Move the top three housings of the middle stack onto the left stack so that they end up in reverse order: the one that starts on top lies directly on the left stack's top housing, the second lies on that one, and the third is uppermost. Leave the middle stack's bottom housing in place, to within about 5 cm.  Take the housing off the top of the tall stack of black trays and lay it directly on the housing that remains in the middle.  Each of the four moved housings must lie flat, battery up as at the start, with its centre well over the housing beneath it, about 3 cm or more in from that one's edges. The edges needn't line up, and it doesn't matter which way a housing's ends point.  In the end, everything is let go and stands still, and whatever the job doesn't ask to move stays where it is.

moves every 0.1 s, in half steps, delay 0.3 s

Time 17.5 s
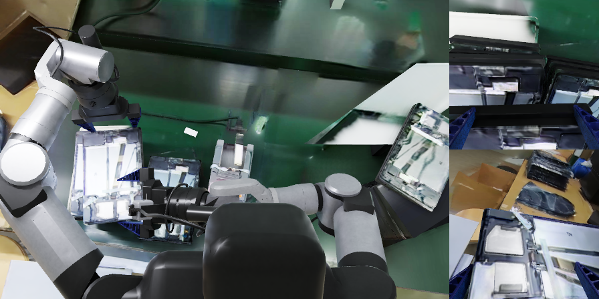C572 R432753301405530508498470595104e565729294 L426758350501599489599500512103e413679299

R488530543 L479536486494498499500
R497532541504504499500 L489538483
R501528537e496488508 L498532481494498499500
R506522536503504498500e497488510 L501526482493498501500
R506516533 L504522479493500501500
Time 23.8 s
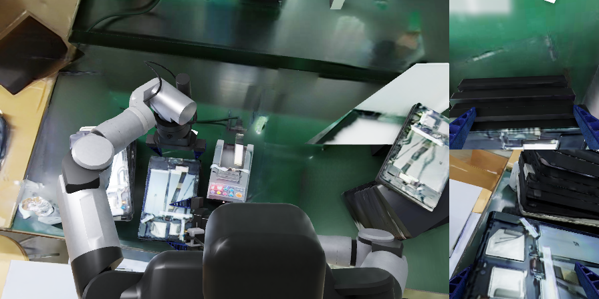C572 R460790291406529517508470595104e587744264 L467795342499599485599500490104e434698307

R510500535505506496500 L497502474491502502500
R509490534505506496500 L497494474491502502500
R510482533505504496500 L497486474491502502500
R513476533506504498500 L493478475491498502500
R515476532506504498500 L491476476491496502500
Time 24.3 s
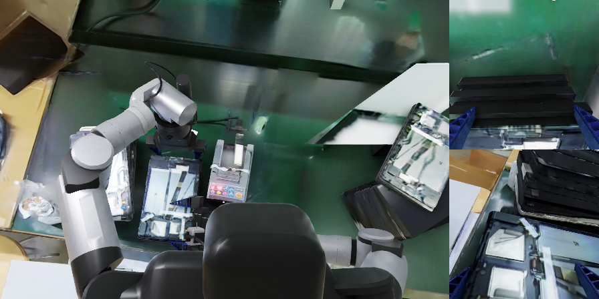C572 R460790292406529518508470595104e588744264 L467795342499599485600500490104e433698307

R512486531505504496500 L493488475491498502500
R510494533505504496500 L496498475491500502500
R511500530505504496500 L496502472491500502500
R511502530505506496500 L498504471491502502500
R511502530505506496500 L498504471491502502500
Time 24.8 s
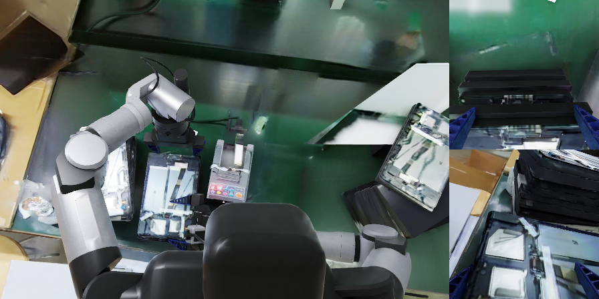C572 R461785293406529517508470595104e589742266 L466790342499599485600500492104e432695307

R509502531505504496500 L496504472491502502500
R509502531506504498500 L496504472491502502500
R509502531506504498500 L496504472491502502500
R512504531505506496500 L497504474491500502500
R510504533505506496500 L497504474491500502500
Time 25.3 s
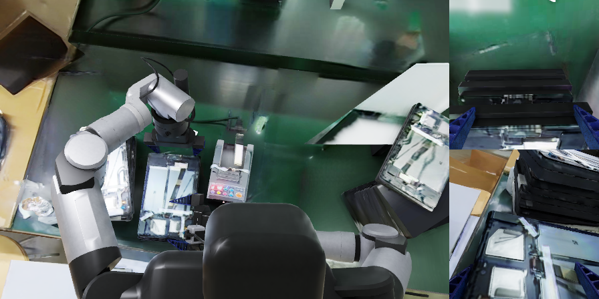C572 R461784293406529517508470595104e589742267 L466790342499599485600500492104e432695307

R514492534505504496500 L490492475491494502500
R517478538505504496500 L484482477493488501500
R526466536505502496500 L486468476491486502500
R530458532505502496500 L495462474490486500500
R535442531508504497500 L507444474490490500500
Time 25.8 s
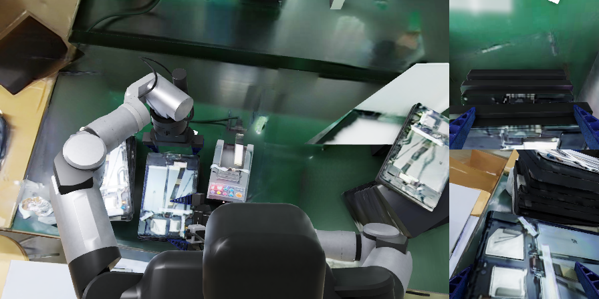C572 R461783293406529517508470595104e591741267 L465789343499599486600500496104e431694307

R537426527506504498500 L516430472490492500500
R532412531507502499500 L517418476493496501500
R525406531509502498500 L510412480493496501500
R504404535509502498500 L494412482494496499500
R487408538507502499500 L478414485494498499500
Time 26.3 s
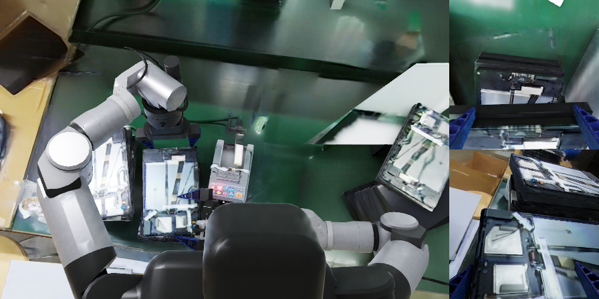C572 R468770293406530516507471595104e598733273 L464774343501599485600500507104e427687306

R462422543507502499500 L454428488494498499500
R446436545509502498500 L440442489494498499500
R432458549507502499500 L423466492493496501500
R425478554507502499500 L418482496494498499500
R422494556506504498500 L413498497496496501500
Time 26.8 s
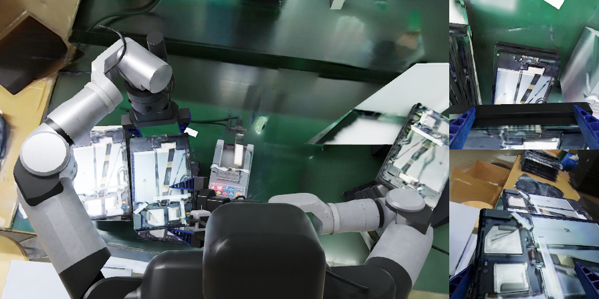C572 R464749295406530513504470595104e595725285 L458754345501599487599500512104e421677304

R422502556506504498500 L411506497496496501500
R422506556504504499500 L409510495493496501500e482496486
R422506556504502499500 L411510494493496501500e487496490
R431508557506504498500 L418508496496496501500
R438510557506504498500 L428508496
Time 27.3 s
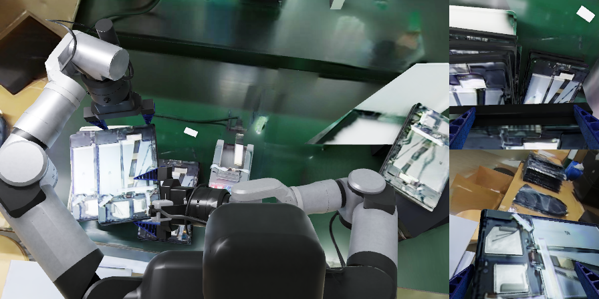C572 R443745299405529510501470595104e575724295 L436750349502599489599500514104e414675299

R451516551503504498500 L443520492496496501500
R462522548505506496500 L453526489494498502500
R476534544506506498500 L470534485
R485540542504504499500 L482542484494500499500
R497538541503504498500e491498502 L494540482
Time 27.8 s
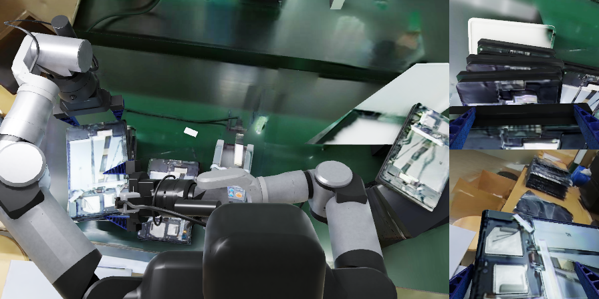C572 R425747303404528506497470595104e559722299 L417752353501600491599500515104e412675298

R503530539503506498500 L498534478494500499500
R506520536506506498500 L503524478493500501500
R506516536504506499500 L501520476493500501500
R506512536503506498500 L501516479493498501500
R506510533503506498500e501492504 L501516479492498499500
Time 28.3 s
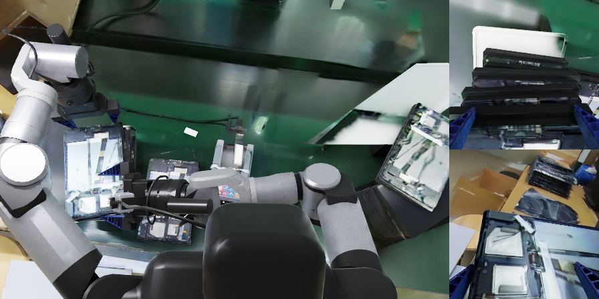C572 R421754304404528504496470595104e554722298 L414759354501600493599500515104e411679298

R504508525503504498500 L500512484494498499500
R505506516 L503510490
R504504505502502499500 L503508498499498498500
R501502492498498501500 L500506503
R502500483 L499500511500500500500
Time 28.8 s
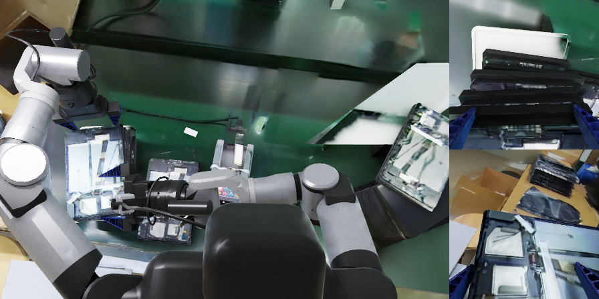C572 R421757304404528504495470595104e554723298 L414761353500600493599501515104e411680298

R504498476 L498496520500502500500
R504496482 L498496514
R501498494 L499498506
hold
hold
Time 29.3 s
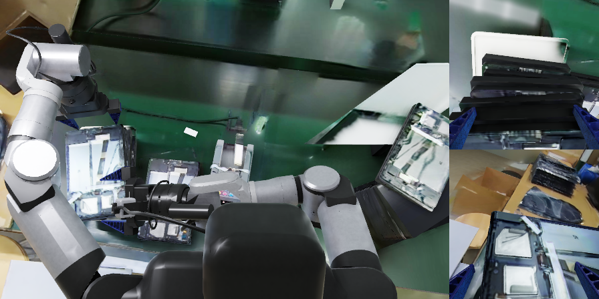C572 R421757301404528503495470595104e554724297 L413762356501600492599500514104e415681300

hold
R508494497 L501486502503502500500
R513490494 L501472502
R523484490 L508460501
R531482488 L519456498501502502500
R540486483498502501500 L541460493
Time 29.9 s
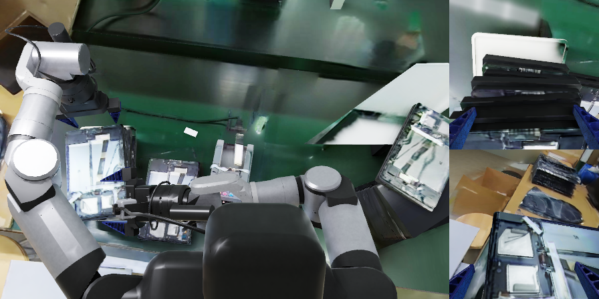C572 R422756300404528504495470595104e556724297 L414760356501600493599500514104e415681300

R548490480 L558468490501506502500
R561494474498502501500 L586480483500510500500
R572494471500504503500 L604488479500510500500
R576502468 L614498476497510500500
R576508468498504501500 L617504477497510500500
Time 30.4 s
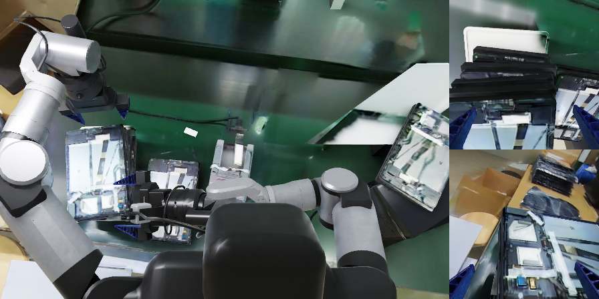C572 R433753297404528505496470595104e566726295 L424751354499600493599501512104e414675299

R569528471500506500500 L611524479496512498500
R562544469 L605540481496512498500
R548564477497504500500 L583570483494510499500
R536574484497506500500 L564590485494508499500
R523578490497506500500 L536598487496506501500
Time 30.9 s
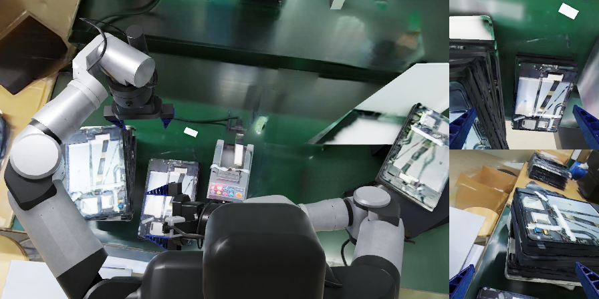C572 R451757291404527509501469595104e584732285 L452754349499600491600501503104e420674302

R516576495 L522594493496506501500
R509566498499504498500 L509586495496506501500
R506558498 L506578498
R502546499500504500500 L500566500497502500500
R500542500 L499558498497504500500
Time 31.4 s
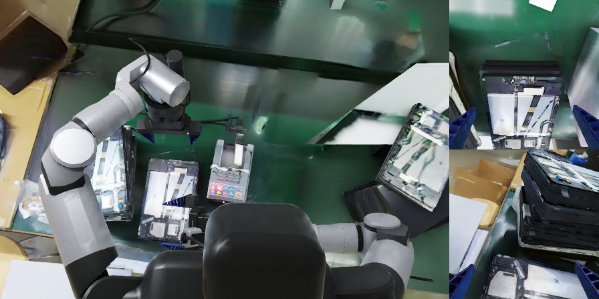C572 R458774289405527513504470595104e590739271 L465775346499599487600500495104e430685308

R499532498 L497544500
R500524500499502498500 L496534498
R500512500 L497518500
L497508500
hold
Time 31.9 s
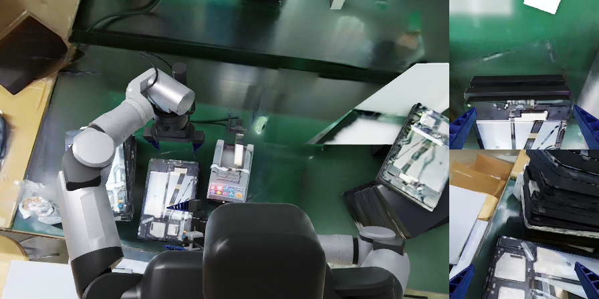C572 R459785288405527515506470595104e588743265 L466790346499599485600500492104e435694308

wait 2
R498512501 L497516500
R498526504 L497528500
R501540504 L498538497
R501544504 L498542497
R501540504 L496538495
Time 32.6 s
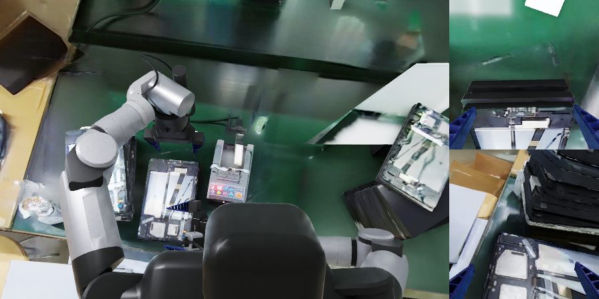C572 R459787288405527515507470595104e587744264 L466793346499599486600500492104e436696308

R501532504 L496532498
R501518507 L498518494
R501506512 L497506490
R500498513 L496500488
R501498512 L497500490
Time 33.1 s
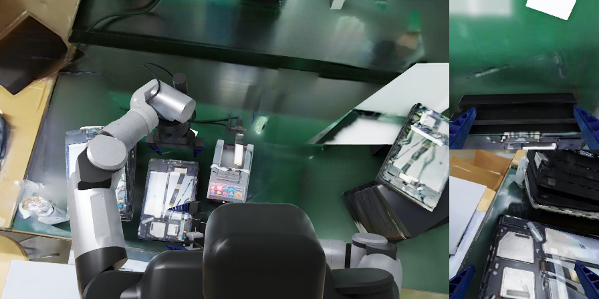C572 R459796289405528515507470595104e584746262 L465802345499599486600500492104e438702308

R503502513 L499500488
R504502515502502499500 L497502487498502501500
R506502521 L496502482496502501500
R508502529503504498500 L497504480
R509500534503504498500 L497502480494500502500
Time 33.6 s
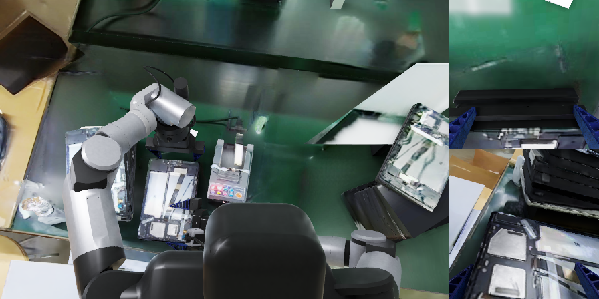C572 R459797292405527515507470595104e584746264 L465802342499599485600500492104e436701307

R508498537505506496500 L498502471491502502500
R512490534505506496500 L501494472491500502500
R512482531505506496500 L501486472491500502500
R519476534505504496500 L503480472491498502500
R522474534505504496500 L505476471490498500500
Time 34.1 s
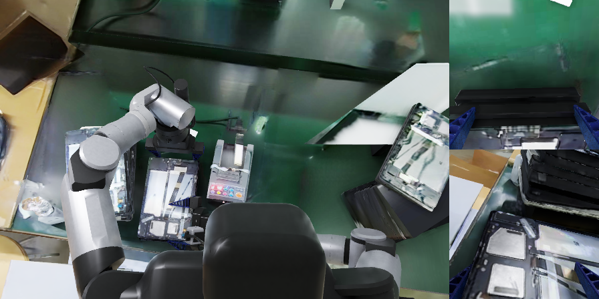C572 R459796293405528516507470595104e584745265 L465802342498599486600500491104e435700307

R518484532505504496500 L504488469490500500500
R512494531503504498500 L501498469490500500500
R512502531505506496500 L498504468491500502500
R512502531505506496500 L498504468490500503500
R510500533505506496500 L499504470490500503500
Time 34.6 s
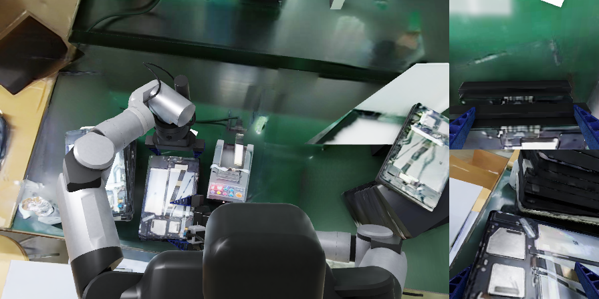C572 R460791293405528515506470595104e587743266 L466797342499599486600500492104e434697308

R509498534503504498500 L498504471491500502500
R510498533504504499500 L498504471490500500500
R510500533506504498500 L499506470490500500500
R512504534505506496500 L501506472491500502500
R510502533505506496500 L501506472491502502500
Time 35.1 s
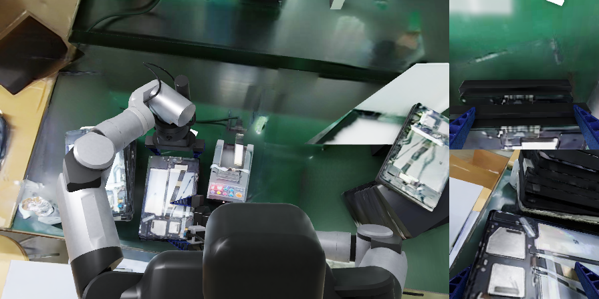C572 R460791293405528515506470595104e587743266 L466797342499599486600500493104e434697308

R510502533505506496500 L499506470491502502500
R510500533505506496500 L499506470491500502500
R510500533505506496500 L498506471491500502500
R514490534505504496500 L498496471491498502500
R518482536503504498500 L496488470493496501500
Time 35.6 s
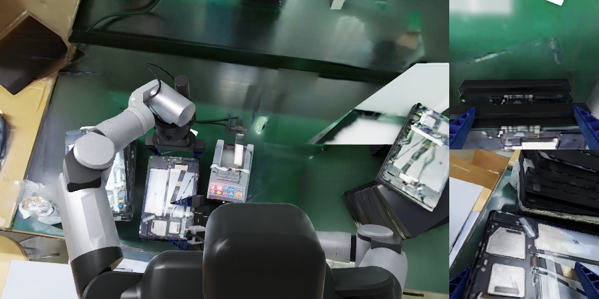C572 R461792293405528515506470595104e587743266 L466797342499599486600500493104e434697308

R517470538505504496500 L488474471493492501500
R516464536506504495500 L483468472492490499500
R523450535506504495500 L492456473490490500500
R530442532506504495500 L502448470490492500500
R536432530506502495500 L512438470491492502500
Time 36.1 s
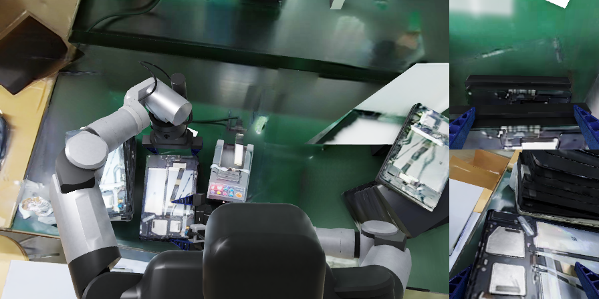C572 R462787293406529515506470595104e590741269 L464792343500599487600500498104e431694307

R537424527508502497500 L512430467491492502500
R532418528508502497500 L509424470490492500500
R528414532506502495500 L503420472490492500500
R516412536508502494500 L499418476492494499500
R507410535508502497500 L497414477493498501500
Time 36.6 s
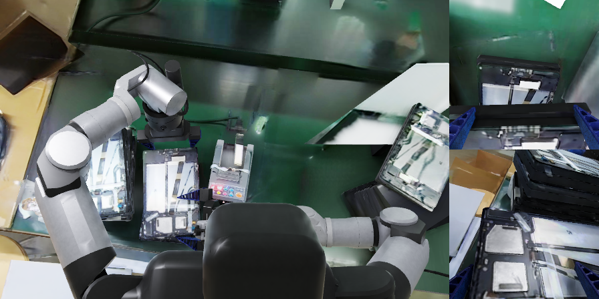C572 R468772293406531514504470595104e598731275 L464776343501599487600500508104e426685306

R493412539509502498500 L484418480493500501500
R482416542509504498500 L476420483493502501500
R458430546509504498500 L456436486493502501500
R441444551509504498500 L439450490493502501500
R431466557509506498500 L422470495493500501500
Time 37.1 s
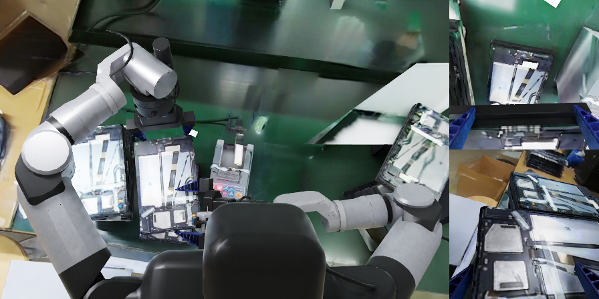C572 R469750294406533511501471596104e599719287 L462755344502599488599500514104e422675304

R425480559506506498500 L418484496494500499500
R425492559506506498500 L414496494
R422496559506508498500 L412502495494498502500
R423500561506508498500 L412504495494498502500
R423498561504506499500 L412502495494498502500
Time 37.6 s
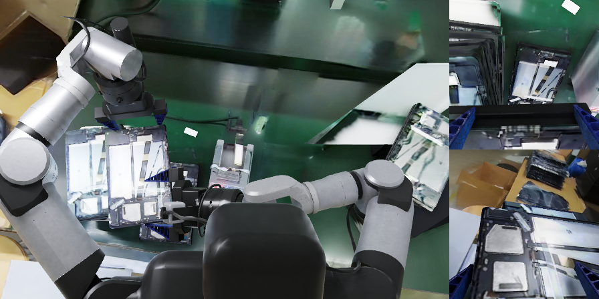C572 R450740297406532508498470595104e581716298 L444745347502599489599499513104e416670299

R432498559504506499500 L422504495494498502500e495496497
R442502559506508498500 L433506492493500501500e499498498
R453510557506508498500 L444510493
R461518557505508496500 L454518490494500502500
R476530550505508496500 L469530484494500502500
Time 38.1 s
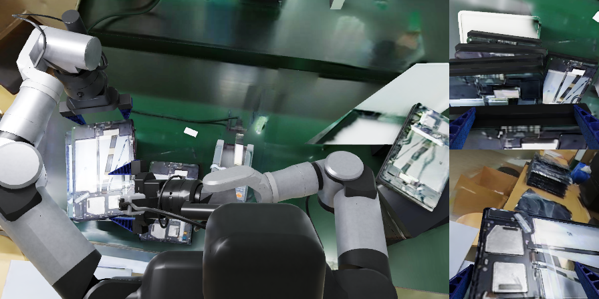C572 R430739301405532506497470595104e562715303 L423745351501600490599500513104e413671297

R486536550506508498500 L482538484494502499500
R499534547504508499500 L492536481492502499500
R505528545503508498500 L497530480493500501500
R508522545505508496500e502492503 L500524480493500501500
R508518542506506498500 L498522478493500501500
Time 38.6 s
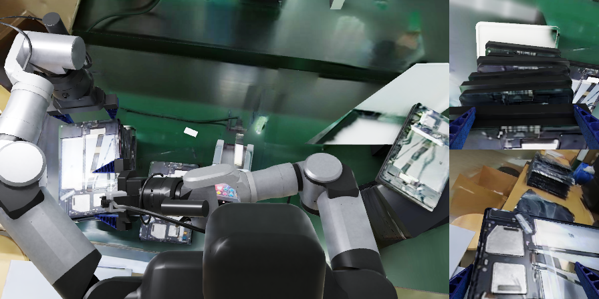C572 R420745303405531506496470595104e552715302 L415750353501600492599500512104e412673298

R508514542506506498500 L500518480493500501500
R508512539503508498500 L501514482493500501500
R508510529503506498500 L499512486494498499500
R506508521503504498500 L497512490497498500500
R506506508502502499500 L498508497
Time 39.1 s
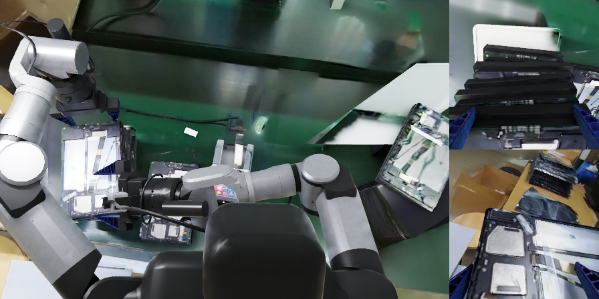C572 R420749303405531505495470595104e552716301 L415754353501600492599500511104e412675298

R503504495500500500500 L498502504500500500500
R503500485 L497498512
R504496476 L497496522
R502494480 L500498516
R500496490 L499498506
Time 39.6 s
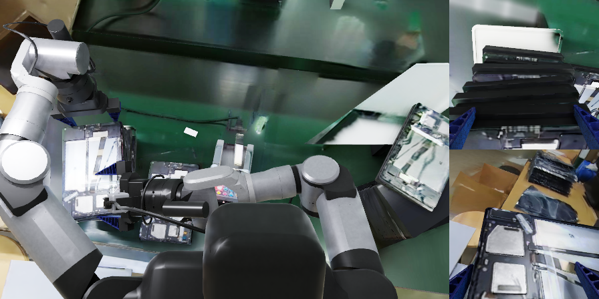C572 R420750303405532505495470595104e552717301 L415755354501600492599500511104e413676299

hold
hold
hold
R498482494 L498482501502498499500
R497466490501502502500 L495464504503496498500
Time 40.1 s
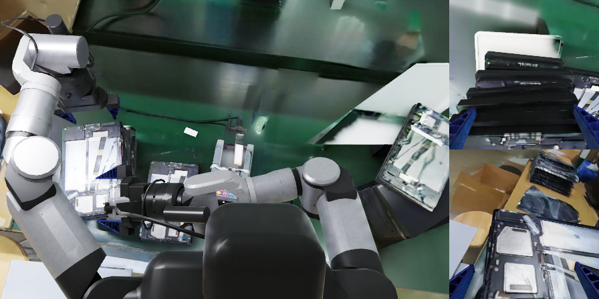C572 R421750301405532505495470595104e553718300 L414755356500600492599500512104e416677301

R506446501507506505500 L510450513508494494500
R516436510508510507500 L529448518511492491500
R543446548513518507500 L567470526516490485500
R562460576516524508500 L594492532520490480500
R579484593518530506500 L610504530521490478500
R585492591519532505500 L610506530521488478500
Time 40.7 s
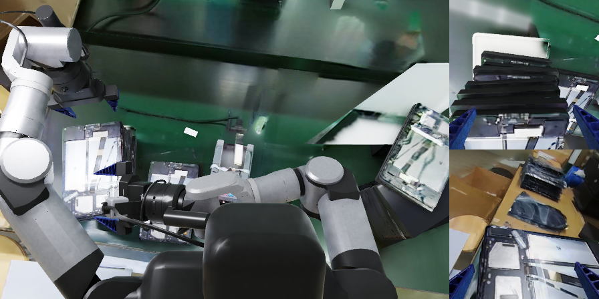C572 R423739303405528513502465594104e555719300 L419746359506600498598494517104e414673299

R592518588518532501500e563534470 L609508526520490477500
R594530584518532501500e560538463 L607510523521488475500
R599542577518534496500 L605514517523488474500
R602546568516536495500 L604518509521488475500
R604538561516538495500 L597520497521488475500
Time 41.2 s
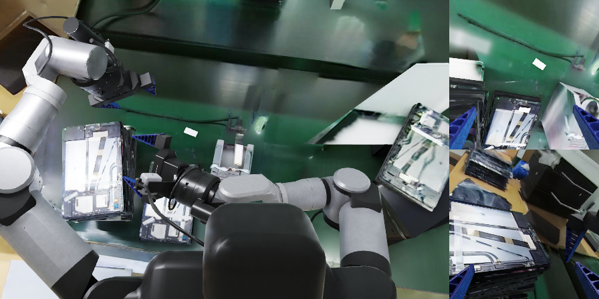C572 R444736326412519543529449581104e570727294 L446747368525595520592471525104e409672295

R605536555514538492500 L590524488523490474500
R597526546513534490495 L568524480520490477500
R591520541511530491495 L553520473518492478500
R577512533509526493487 L536512472515494480489
R569510527508524491490 L528510465512496483489
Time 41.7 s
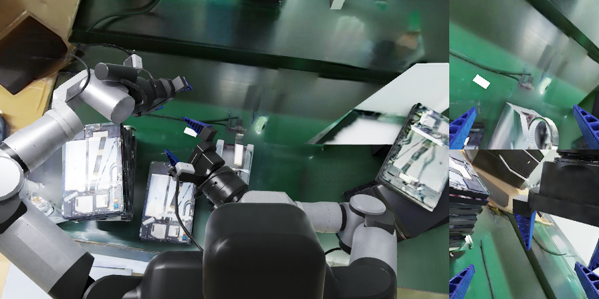C572 R470745344432514572549435558103e580737282 L471750370542580543579445526104e404674291

R562506520507522492481 L519504462512496483483
R556502517507520492486 L515504458509498483489
R551500513505520491479 L508498458508500484484
R550500512505518491486 L505492461509500485489
R549498507504518492483 L499488460510498484485
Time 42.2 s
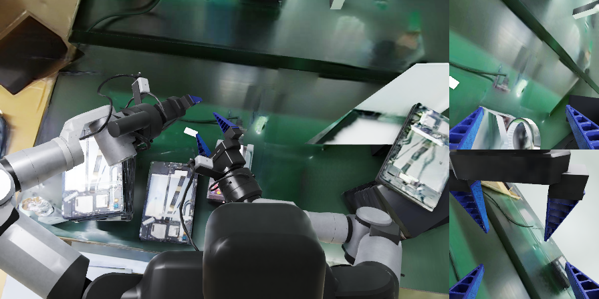C572 R489748351451511587555427540081e584740275 L479752364551565556567429521086e398676285

R553498506504520492489 L497484457509498483491
R551496503504520492490 L494484457508498484492
R551496500504520489495 L492482458508500484500
R552496498503520490500 L492482458508502484500
R552498498503520490500 L489482460506502485500
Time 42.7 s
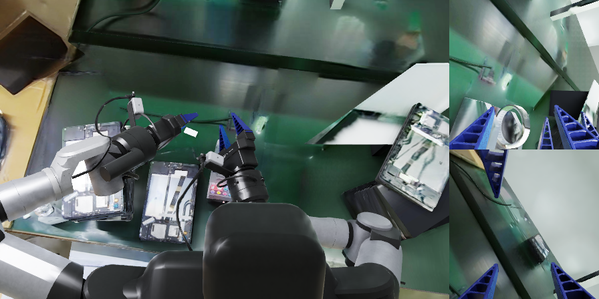C572 R503747354469511594555421527054e584741273 L479749354558552562556419515064e389684273

R553498496501520489500 L489480457505502483500
R558500495500522487500 L488478459505504483500
R565498492500524487500 L488474459505506483500
R571498493500526484500 L485468458505506483500
R587496487498532481500 L484462454504510482500
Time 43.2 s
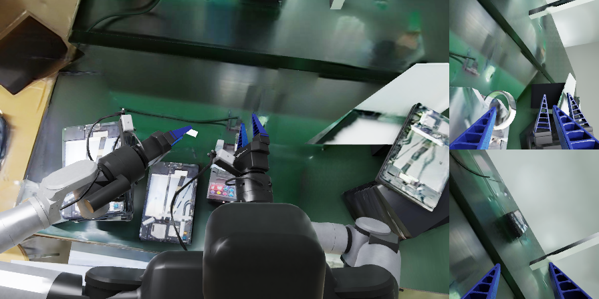C572 R517747354489511599550415515051e583743270 L476744343566539564544411508061e384689258

R600494482498538478500e490518467 L480460449503514478500
R604490474497538480500e488522456 L474464454503516478500
R608496469494540479500 L469470458501518482500
R610492465494540479500 L465476462499520483500
R607492461494538479500e498514458 L462480464499520483500
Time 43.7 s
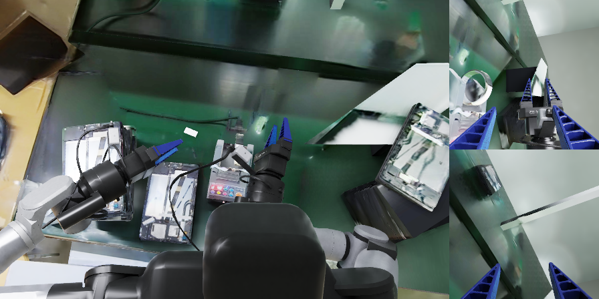C572 R539745350519510598537407502051e582746265 L473734331578523558527404501061e382689245

R615500458491538479500e499516447 L457486465496522482500
R618514456488540481500 L453492463495524484500
R613522462492538483500 L458496472496520488500
R606528467492536483500e502506460 L463498479495518491500
R596526473492532486500e492510458 L472498484497516492500
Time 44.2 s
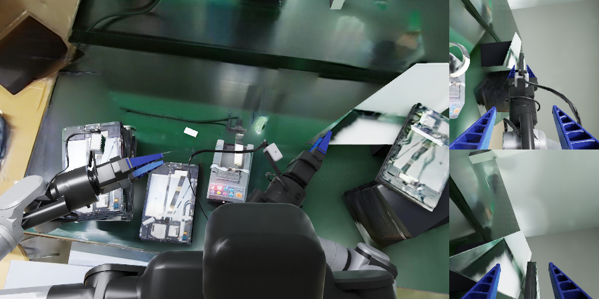C572 R568744341554509584518402499051e581749255 L464728321591508541510401498061e382686243

R585526476493528491500 L477498490498512494500
R570520483495524494500 L484498492499508496500
R562516484496520495500e485506478 L486500496499506496500
R547510488498516497500e476510473 L491500495498506497500
R539512487496514498500 L493502498
